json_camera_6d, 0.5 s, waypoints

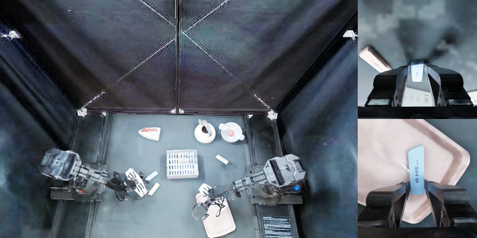R 167 418 1174, 0 44 90, -72 -62 30, 20. L -171 326 1216, 36 12 93, -62 -71 33, 20. Camera 1252, 1 -44 -90
{"right": {"position": [0.167, 0.418, 1.174], "rotation": [-0.689, 0.651, -0.318, -0.724, -0.622, 0.297], "gripper": 0.020}, "left": {"position": [-0.171, 0.326, 1.216], "rotation": [-0.698, 0.693, 0.183, -0.620, -0.712, 0.331], "gripper": 0.020}}

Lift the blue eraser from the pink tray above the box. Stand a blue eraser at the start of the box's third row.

{"right": {"position": [0.170, 0.413, 1.163], "rotation": [-0.694, 0.633, -0.344, -0.719, -0.634, 0.285], "gripper": 0.000}, "left": {"position": [-0.173, 0.323, 1.207], "rotation": [-0.678, 0.709, 0.194, -0.624, -0.694, 0.359], "gripper": 0.000}}
